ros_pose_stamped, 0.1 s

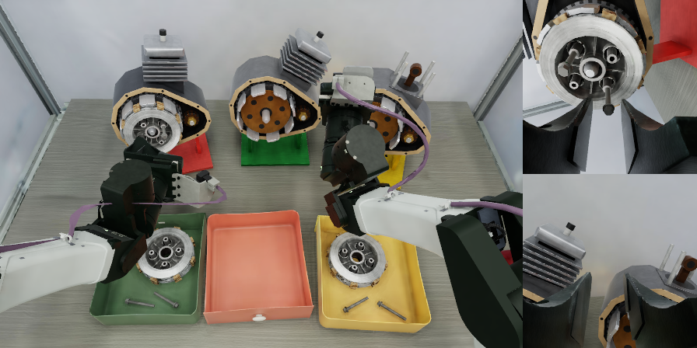R 540 -149 276, 93 -14 34, -18 -98 10, 32. L 463 230 167, 97 0 -25, -24 12 -96, 30. Camera 4 0 709, 60 1 -80, 2 -100 0
right_pose: {position: {x: 0.5401, y: -0.1488, z: 0.2759}, orientation: {x: 0.575, y: -0.012, z: 0.811, w: 0.102}}
right_gripper: {position: 0.0322}
left_pose: {position: {x: 0.4630, y: 0.2301, z: 0.1666}, orientation: {x: -0.524, y: 0.590, z: -0.409, w: 0.458}}
left_gripper: {position: 0.0299}

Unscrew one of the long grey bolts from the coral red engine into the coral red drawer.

right_pose: {position: {x: 0.5401, y: -0.1489, z: 0.2759}, orientation: {x: 0.575, y: -0.011, z: 0.811, w: 0.102}}
right_gripper: {position: 0.0323}
left_pose: {position: {x: 0.4629, y: 0.2301, z: 0.1666}, orientation: {x: -0.524, y: 0.591, z: -0.408, w: 0.457}}
left_gripper: {position: 0.0265}
